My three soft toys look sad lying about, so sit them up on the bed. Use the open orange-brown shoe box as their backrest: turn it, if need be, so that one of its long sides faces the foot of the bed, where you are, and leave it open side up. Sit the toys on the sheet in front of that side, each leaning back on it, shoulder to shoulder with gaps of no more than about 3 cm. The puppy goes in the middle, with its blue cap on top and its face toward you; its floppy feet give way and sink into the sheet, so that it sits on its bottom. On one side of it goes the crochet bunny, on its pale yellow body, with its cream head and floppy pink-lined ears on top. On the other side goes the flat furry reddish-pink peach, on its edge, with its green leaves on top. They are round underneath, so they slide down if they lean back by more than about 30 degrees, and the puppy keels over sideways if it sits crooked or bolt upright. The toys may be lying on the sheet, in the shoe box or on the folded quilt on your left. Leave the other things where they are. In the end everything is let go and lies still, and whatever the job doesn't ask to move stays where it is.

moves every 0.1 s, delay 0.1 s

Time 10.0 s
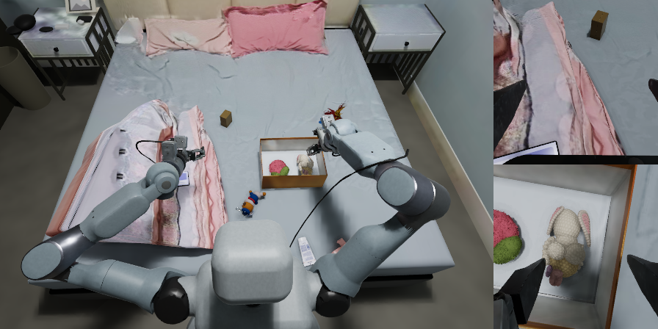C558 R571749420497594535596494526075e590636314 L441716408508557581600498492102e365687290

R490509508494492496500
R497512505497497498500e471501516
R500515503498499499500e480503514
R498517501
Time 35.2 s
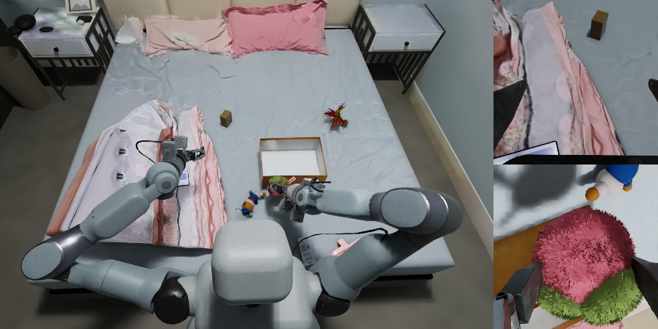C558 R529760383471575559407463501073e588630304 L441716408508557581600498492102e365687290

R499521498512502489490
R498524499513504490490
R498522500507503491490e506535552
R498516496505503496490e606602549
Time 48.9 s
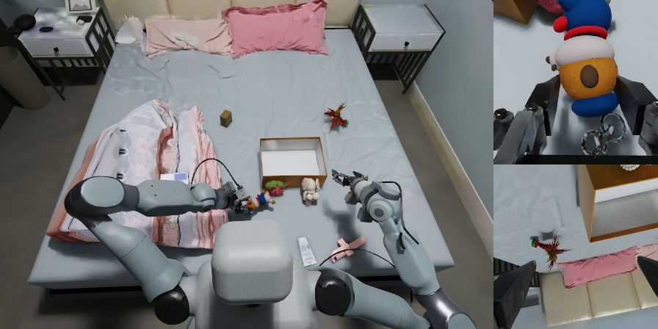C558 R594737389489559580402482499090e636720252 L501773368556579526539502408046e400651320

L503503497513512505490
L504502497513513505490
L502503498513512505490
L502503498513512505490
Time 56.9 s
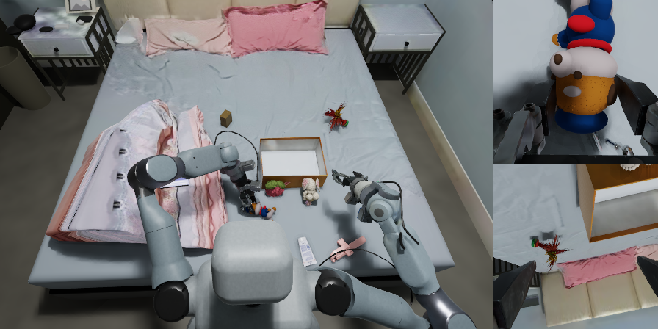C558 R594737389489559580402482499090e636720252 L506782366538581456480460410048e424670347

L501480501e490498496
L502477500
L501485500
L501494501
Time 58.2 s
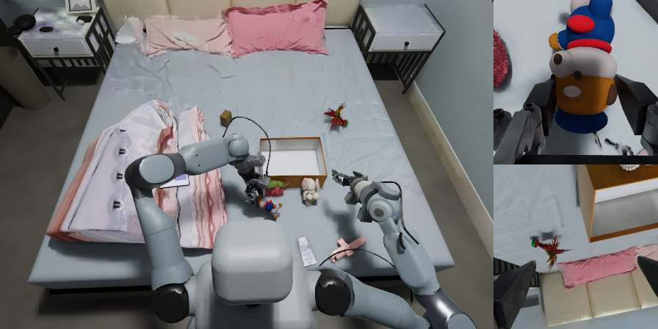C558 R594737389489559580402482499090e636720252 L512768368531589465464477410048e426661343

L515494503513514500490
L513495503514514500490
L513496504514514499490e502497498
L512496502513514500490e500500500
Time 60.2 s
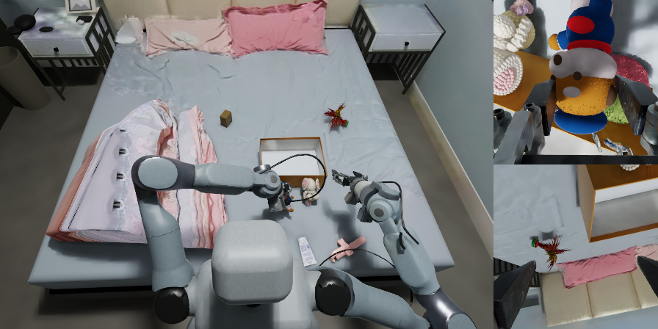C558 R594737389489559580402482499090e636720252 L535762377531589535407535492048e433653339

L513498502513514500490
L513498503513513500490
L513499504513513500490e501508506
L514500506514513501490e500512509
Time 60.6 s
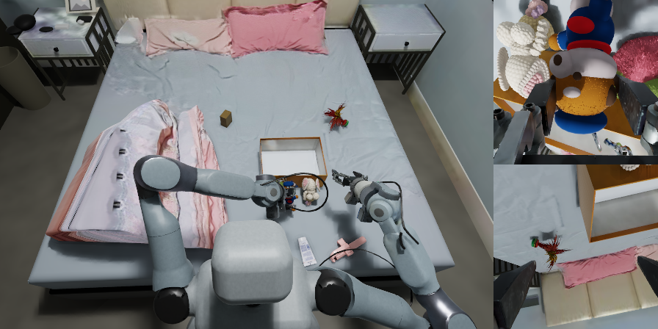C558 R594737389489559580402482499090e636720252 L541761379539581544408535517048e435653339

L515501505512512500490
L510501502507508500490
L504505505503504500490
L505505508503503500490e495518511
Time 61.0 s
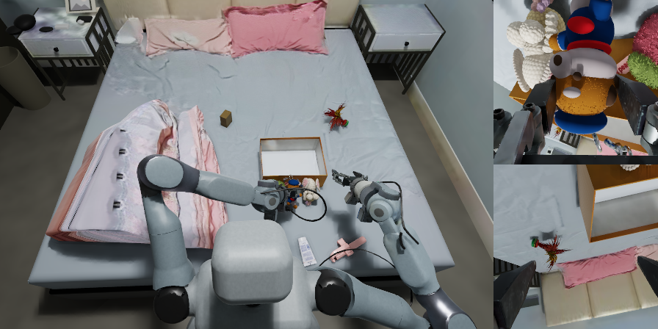C558 R594737389489559580402482499090e636720252 L545761381545574550411531534048e436656342

L504506509503502500490e493522513
L505504507501502499490
L504503507
L503502508502502500490
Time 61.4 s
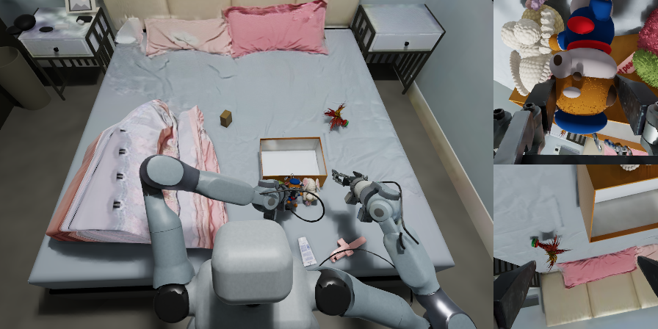C558 R594737389489559580402482499090e636720252 L547763384547573550413530538048e434662345

L503504507503502500490e494517508
L503504506e493521510
L503503502
L502499502
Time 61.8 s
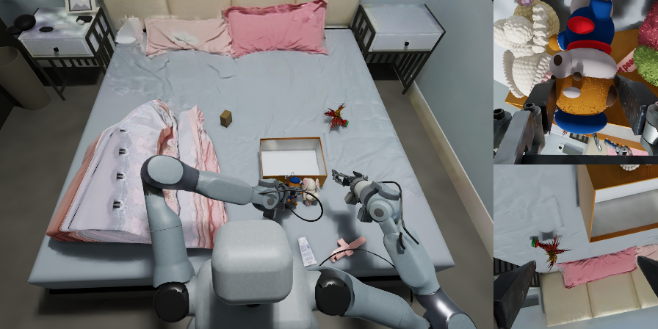C558 R594737389489559580402482499090e636720252 L547765386547572551413528541048e433666347

L501498501
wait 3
L500502504
L500505507
L499505505
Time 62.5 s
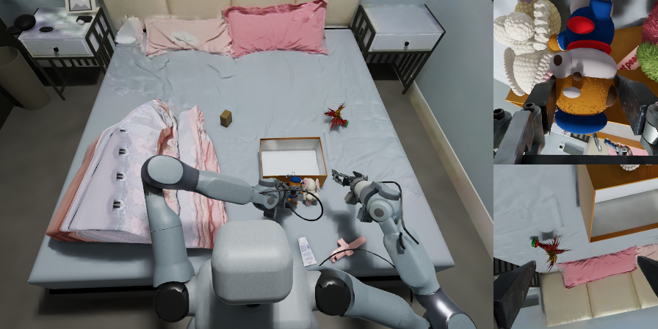C558 R594737389489559580402482499090e636720252 L548764387548571551413529541048e433667348

L499505504e493516506
L500505504501501500490e491520507
L500506504
L500506501
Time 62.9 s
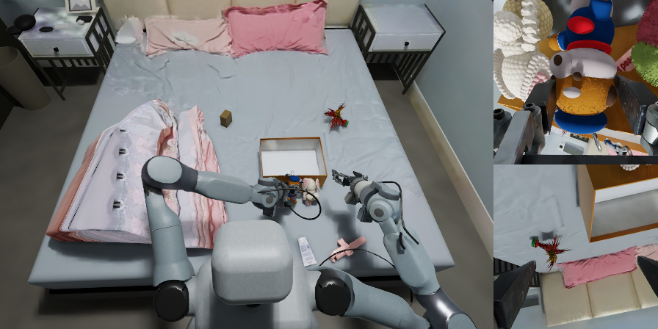C558 R594737389489559580402482499090e636720252 L547767389548571552414528542048e431672350

L500505501
L500506500e496514504
L500505500e494517505
L500504499
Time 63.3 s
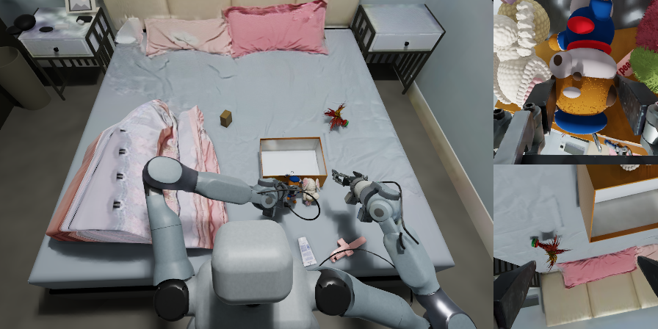C558 R594737389489559580402482499090e636720252 L547768389548571552414528542048e430675351

hold
L500501499500500500518
L500501499500500500518
L500501499500500500515
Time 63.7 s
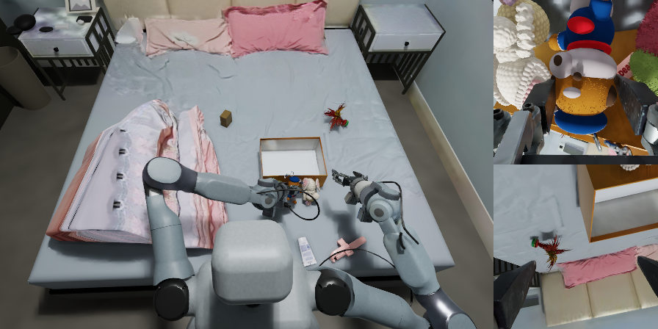C558 R594737389489559580402482499090e636720252 L547769389548571552414528542055e429677351

L500500500500500500505
hold
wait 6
L498496497
L496492494
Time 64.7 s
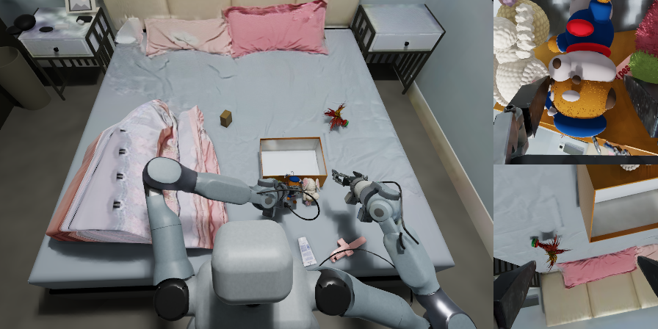C558 R594737389489559580402482499090e636720252 L547769389548571552414528542065e428677351

L491482488
L486474483e479490491
L477465478500502499537e466485483
L471461474500504499537
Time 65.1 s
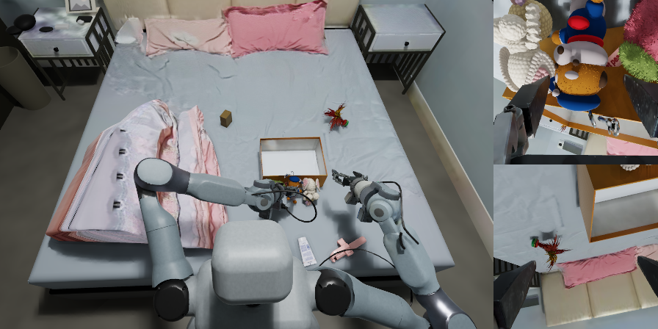C558 R594737389489559580402482499090e636720252 L542761384548571552414528541070e422674348

L469468481500505500527
L470477487500506500509
L468483492500505500500
L479489495500503500500
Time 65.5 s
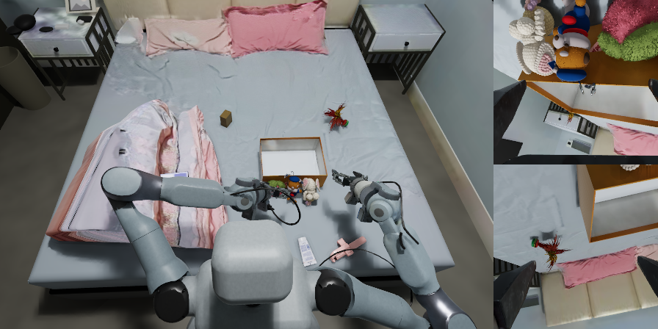C558 R594737389489559580402482499090e636720252 L530750378552571548417529547101e405669337

L479490496500504500500
L472488496500506500500e467497470
L467486499501505500500e464498466
L477490498501503500500
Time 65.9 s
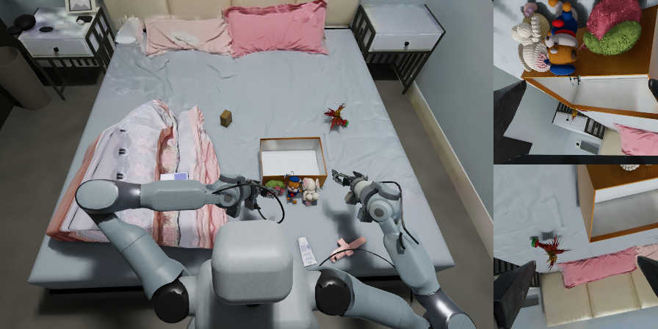C558 R594737389489559580402482499090e636720252 L519745376555571544420529553101e393669327

L482492498500502500500
L483493497
L483492499500501500500
L487494498500502500500
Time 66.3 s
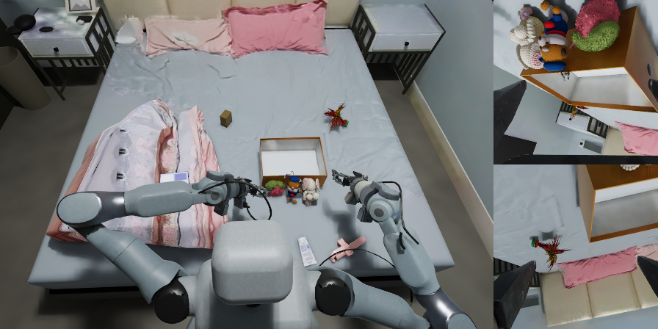C558 R594737389489559580402482499090e636720252 L511742375556571543422529556101e384670319

L489495499
L491496499
L493497499500501500500
L494497499
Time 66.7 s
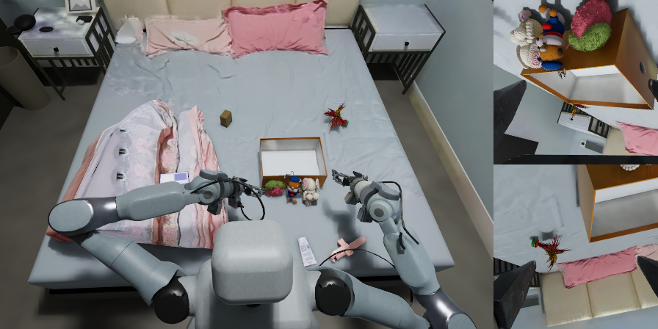C558 R594737389489559580402482499090e636720252 L507740374557571541423529557101e380672314

L493497500500501500500
L493496500
L495497500
L498498501
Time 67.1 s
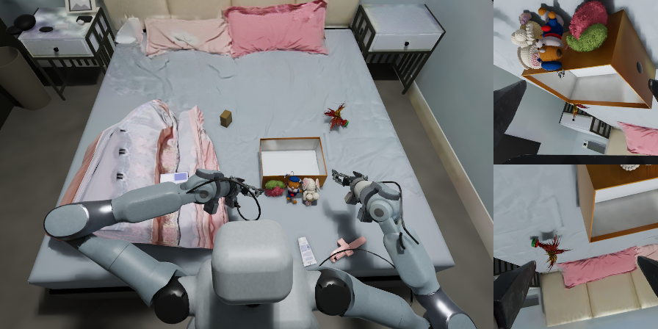C558 R594737389489559580402482499090e636720252 L505739374558571541424529558101e378673312

hold
hold
hold
hold
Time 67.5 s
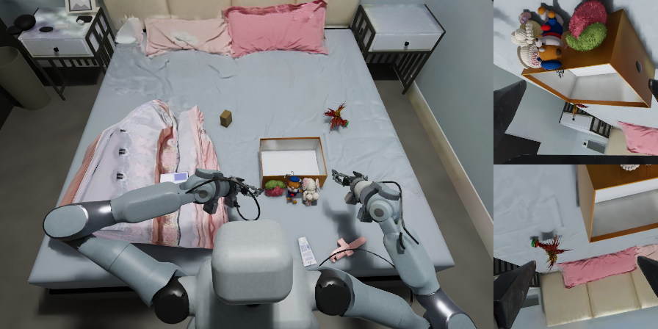C558 R594737389489559580402482499090e636720252 L504739374558571541424529558101e378673311

hold
hold
hold
hold
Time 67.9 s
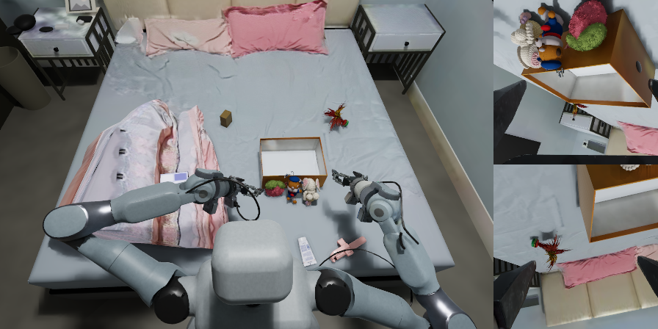C558 R594737389489559580402482499090e636720252 L504739374558571541424529558101e378673311

hold
hold
hold
hold
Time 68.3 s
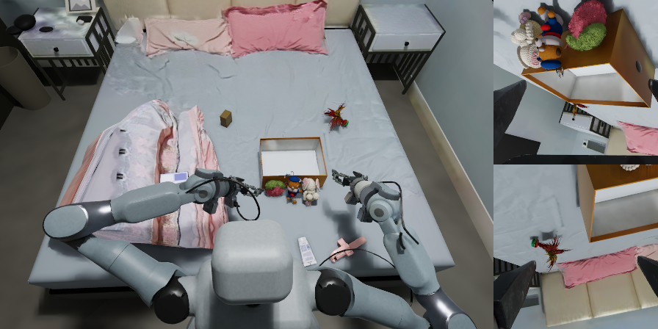C558 R594737389489559580402482499090e636720252 L504739374558571541424529558101e378673311

done
